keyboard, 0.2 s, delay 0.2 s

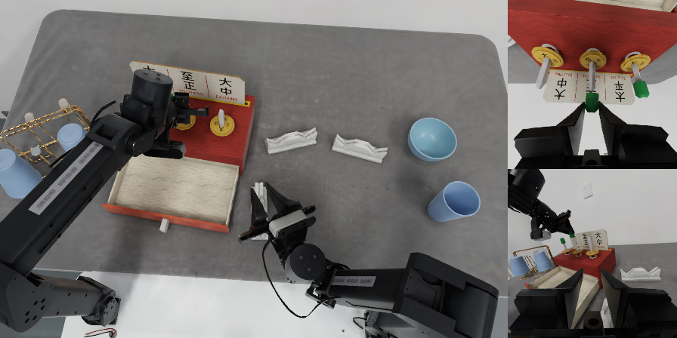R 32 715 247, -43 2 90, 89 20 42, 32. L -152 651 431, 11 66 74, -99 6 10, 22. Camera 876, 2 92 38, 100 -2 0

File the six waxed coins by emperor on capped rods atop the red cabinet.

L> d1 f3 w3 k1 q6 l1 x17
